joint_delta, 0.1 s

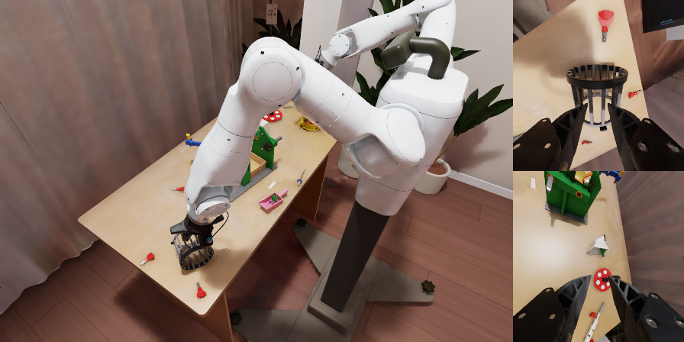R joints 68 -26 -92 -106 43 1 23, 470 -321 222, 54 32 -78, 84 -16 52, 29. L joints -39 -67 118 -104 58 13 13, 390 438 106, 34 4 -94, 44 87 20, 35. Camera -54 745 856, 41 -59 -69, -82 -57 0

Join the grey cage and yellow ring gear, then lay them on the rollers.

R500500500500500500500499 L501500499503500500501495
